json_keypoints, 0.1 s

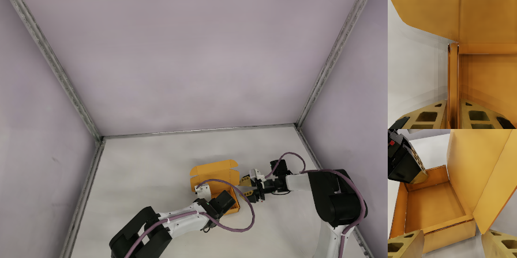R 347 -142 60, 9 96 -26, 99 -12 -12, 48. L 297 28 34, 56 9 -83, 14 -99 0, 7. Camera -41 63 884, 68 -2 -73, -7 -100 -3
{"right": {"points": [336.5, -257.3, 91.9, 313.2, -138.0, 64.2, 380.3, -146.1, 56.2]}, "left": {"points": [230.5, 17.9, 133.3, 299.4, 14.9, 34.2, 295.5, 41.4, 34.3]}}

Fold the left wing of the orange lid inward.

{"right": {"points": [337.4, -253.5, 111.8, 317.4, -134.6, 79.9, 384.5, -143.0, 78.4]}, "left": {"points": [230.4, 17.7, 133.3, 299.3, 15.7, 34.2, 295.6, 40.7, 34.4]}}
